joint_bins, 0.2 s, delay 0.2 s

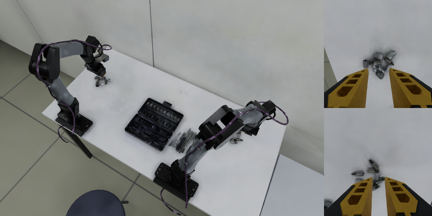R joints -27 115 84 -50 -5 -27, 374 -484 58, 19 0 -98, 1 -100 1, 21. L joints 13 90 55 -45 4 14, 291 366 65, 19 -3 -98, -2 -100 3, 37. Camera -239 -376 1035, 45 27 -85, 51 -86 0

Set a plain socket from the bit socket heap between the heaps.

128 128 127 130 129 128 58 128 134 128 133 128 128 99
